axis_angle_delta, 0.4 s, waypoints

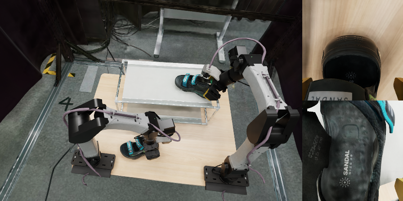R 347 -189 221, 13 48 -87, 96 -28 -1, 94. L 96 56 40, -1 0 -100, -93 -36 1, 93. Camera -182 39 904, 52 4 -85, 11 -99 3

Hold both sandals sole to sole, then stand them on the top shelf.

right position: -0.3 0.3 -0.5; rotation: -0.67 -0.10 -0.74 0.9; gripper: 9.0
left position: -0.1 0.1 -0.9; rotation: 0.67 -0.24 -0.71 0.3; gripper: 9.0
